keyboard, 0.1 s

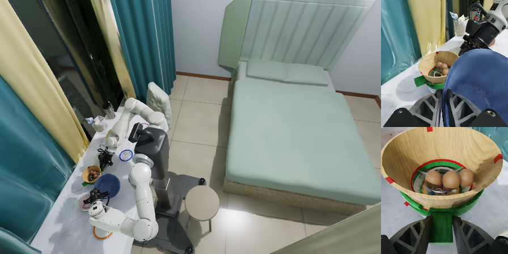R -695 1443 746, -46 70 -55, -77 0 64, 24. L -637 1310 520, -44 45 78, 89 9 45, 3. Camera 1519, 0 78 63, 100 0 0

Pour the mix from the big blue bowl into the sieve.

R> x24 L> d6 f11 s2 k2 e1 l3 x3
